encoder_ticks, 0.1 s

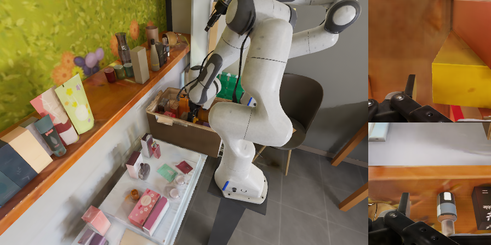R joints -5 -63 -6 -160 -3 127 -8, 353 -362 590, 51 -2 -86, 1 100 -1, 88. L joints 91 -26 -147 -144 -41 160 -19, 295 -11 164, 0 4 -100, 1 100 4, 87. Camera 15 787 932, 29 -67 -68, -92 -39 0
1993,1327,1982,231,2013,3496,1951,88,3087,1753,378,409,1582,3872,1827,87

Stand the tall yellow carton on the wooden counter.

1993,1327,1982,231,2013,3496,1951,88,3072,1746,390,414,1586,3860,1813,88
